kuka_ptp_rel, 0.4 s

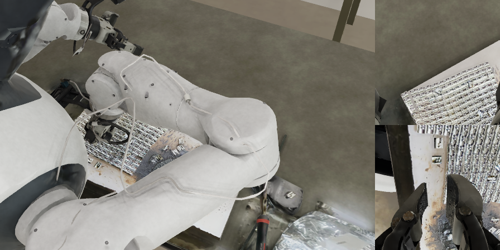R joints 16 -79 -14 -109 1 -12 57, 237 110 146, -12 35 -93, 94 34 1, 19. L joints 71 -53 -85 -135 55 23 -80, 455 242 248, 79 -13 -60, -16 -99 1, 120. Camera -89 -545 991, 45 48 -75, 72 -69 0

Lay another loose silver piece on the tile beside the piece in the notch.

END
